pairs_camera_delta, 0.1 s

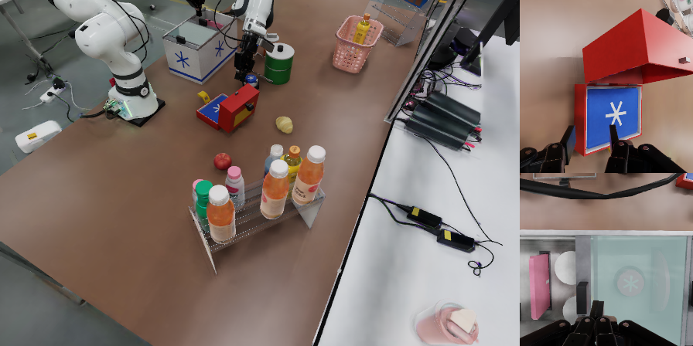R -275 -724 1284, -5 60 80, -45 70 -55, 0. L -85 -411 1225, -30 91 27, -41 13 -90, 40. Camera 877, 5 -59 -81

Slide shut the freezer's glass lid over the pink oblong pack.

R: position x=-7 y=+15 z=-2 rotation rx=+0.5 ry=+0.0 rz=+0.2 grip=+1 | L: position x=+27 y=-52 z=+17 rotation rx=+5.5 ry=-0.7 rz=-4.5 grip=-1
